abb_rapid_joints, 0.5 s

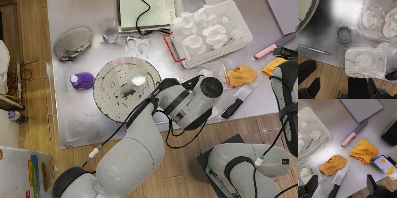R joints -31 -49 -21 -153 -18 124 4, 234 -624 351, 24 -24 -94, -71 -71 0, 89. L joints -40 23 -29 -108 13 126 -73, 246 -266 160, -1 1 -100, -4 -100 -1, 90. Camera 143 -4 1302, 20 -11 -97, -47 -88 0
T_ROB_R: MoveAbsJ [-31.2,-49.4,-20.8,-153.3,-17.6,124.5,4.5], vmax, fine, tool0;
T_ROB_R: g_MoveTo 89.1;
T_ROB_L: MoveAbsJ [-39.8,22.8,-29.1,-108.0,12.7,126.2,-72.6], vmax, fine, tool0;
T_ROB_L: g_MoveTo 89.6;

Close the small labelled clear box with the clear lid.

T_ROB_R: g_MoveTo 89.6;
T_ROB_L: MoveAbsJ [-39.7,22.2,-29.1,-108.6,12.5,126.3,-72.4], vmax, fine, tool0;
